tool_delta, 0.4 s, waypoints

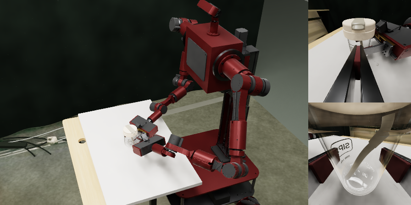R -133 1246 1465, -66 17 -74, -75 -1 67, 71. L -86 1207 1396, -56 35 75, 81 2 59, 0. Camera 1291, 0 56 83, 100 0 0

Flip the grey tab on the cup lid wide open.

R497500500500500500459 L506502510499500499500
